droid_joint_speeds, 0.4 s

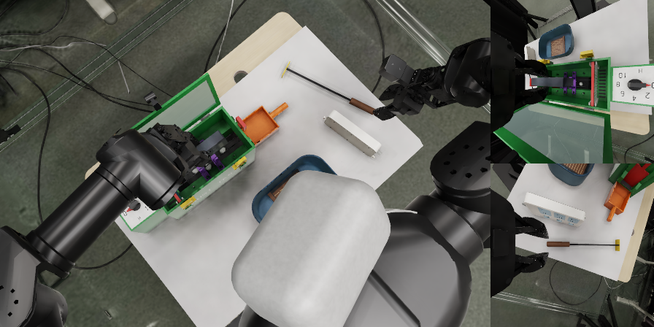R joints -52 -93 115 -101 -68 4 1, 200 -493 56, 29 12 -95, 38 -92 0, 37. L joints -87 27 -99 -105 -121 -58 22, 389 -28 226, -2 -33 -94, 100 -5 -1, 24. Camera 153 42 1222, 14 -12 -98, -66 -75 0

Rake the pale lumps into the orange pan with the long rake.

[0.00, 0.00, 0.00, 0.00, 0.00, 0.00, 0.00, 0.59, -0.03, 0.52, 0.46, -0.35, 0.94, -0.34, -0.20, 0.89]
